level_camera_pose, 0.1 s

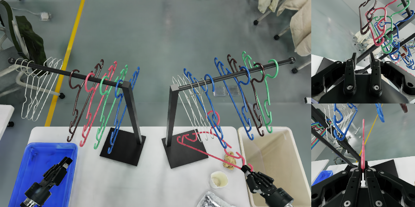R 316 835 180, -52 31 79, 78 55 30, 6. L -347 845 216, 52 12 85, 65 -70 -29, 33. Camera 1223, -1 88 48, 100 1 0
R579709295448531579578555530006 L413711304552512585565430471033

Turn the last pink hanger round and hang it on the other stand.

R583706299455524586584544532000 L407709309544508589574440469033
